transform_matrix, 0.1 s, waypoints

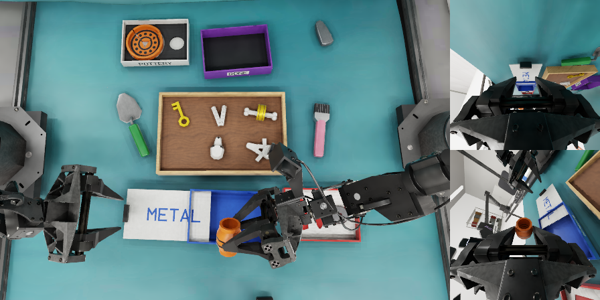R -164 -9 128, -27 93 -26, 56 -7 -83, 41. L -123 202 86, -4 -50 -87, 100 -6 -1, 47. Camera -128 -3 673, 20 0 -98, -2 -100 0
right matrix: 0.786 0.559 -0.265 -0.164 0.362 -0.068 0.930 -0.009 0.501 -0.827 -0.256 0.128; gripper: 0.041
left matrix: 0.051 0.998 -0.036 -0.123 0.864 -0.062 -0.499 0.202 -0.501 -0.006 -0.866 0.086; gripper: 0.047

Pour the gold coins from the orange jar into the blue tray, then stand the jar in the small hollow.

right matrix: 0.800 0.530 -0.283 -0.174 0.377 -0.077 0.923 -0.016 0.467 -0.845 -0.261 0.115; gripper: 0.000
left matrix: 0.054 0.998 -0.032 -0.123 0.865 -0.063 -0.498 0.202 -0.499 0.000 -0.867 0.086
